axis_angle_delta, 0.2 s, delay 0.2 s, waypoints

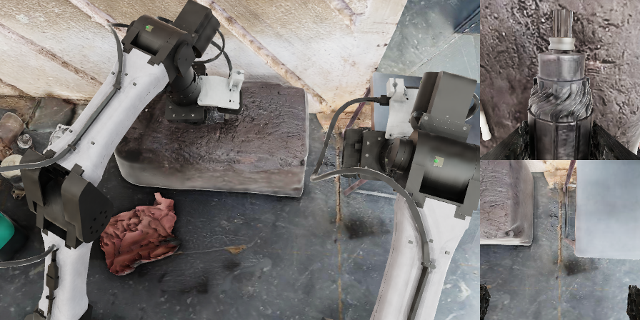R 271 -270 318, 48 2 -88, -1 -100 -2, 94. L 398 34 193, 14 -12 -98, -99 -5 -14, 40. Camera -55 -81 963, 42 3 -91, 7 -100 0

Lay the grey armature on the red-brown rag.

right position: 0.0 0.0 0.0
left position: -0.6 0.3 3.1; rotation: -0.42 -0.91 0.02 3.8; gripper: 0.0
